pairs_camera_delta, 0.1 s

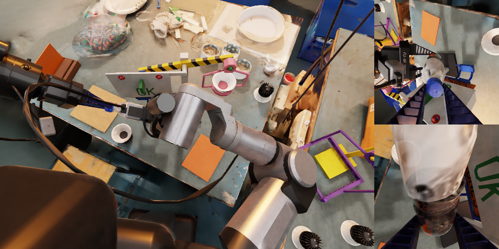R -106 -27 628, -43 -3 90, 17 -98 5, 49. L -227 -49 514, 67 30 68, -71 2 70, 29. Camera 762, 0 -35 -94

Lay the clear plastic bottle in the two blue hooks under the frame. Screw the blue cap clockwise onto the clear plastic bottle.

R: position x=+0 y=+0 z=+0 grip=-12 | L: position x=+4 y=+1 z=+4 rotation rx=+0.1 ry=-0.1 rz=+0.1 grip=-12
